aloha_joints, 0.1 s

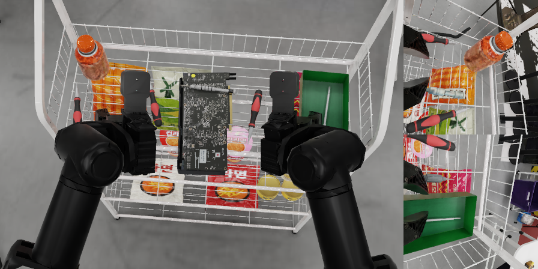R joints -26 -4 19 -90 -50 71 -65, 580 -169 73, 60 -30 -74, -11 -95 30, 27. L joints -21 12 -15 -97 61 71 75, 550 236 76, 56 38 -74, 21 -93 -31, 30. Camera 138 14 1090, 35 3 -94, 8 -100 0
[-0.362, 0.204, -0.267, -1.701, 1.072, 1.244, 1.317, 0.31, -0.446, -0.074, 0.333, -1.568, -0.867, 1.245, -1.142, 0.29]

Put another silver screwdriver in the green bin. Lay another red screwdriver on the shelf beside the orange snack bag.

[-0.355, 0.179, -0.269, -1.697, 1.136, 1.175, 1.331, 0.33, -0.489, -0.078, 0.418, -1.505, -0.963, 1.199, -1.244, 0.30]
